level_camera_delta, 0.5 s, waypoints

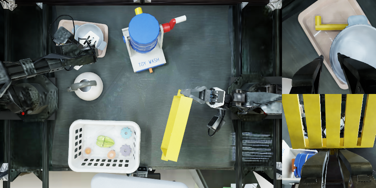R 146 639 13, -100 0 9, 0 -100 0, 8. L -242 817 197, -40 86 32, 57 -4 82, 26. Camera 870, 1 100 1, 100 -1 0

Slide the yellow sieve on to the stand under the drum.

R500500500500500500492 L514385489509555467501
